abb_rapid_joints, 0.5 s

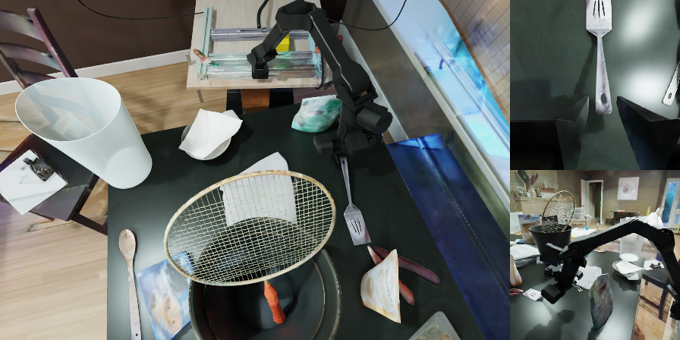R joints 34 122 98 -44 9 23, 427 252 85, 39 7 -92, 16 -99 0, 34. Camera 826 -6 834, -44 -2 -90, 1 100 -2
MoveAbsJ [33.8,122.1,97.5,-43.9,9.2,22.7], vmax, fine, tool0;
g_MoveTo 33.7;

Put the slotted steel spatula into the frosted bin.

MoveAbsJ [33.6,122.0,97.3,-43.7,9.2,22.6], vmax, fine, tool0;
g_MoveTo 28.5;
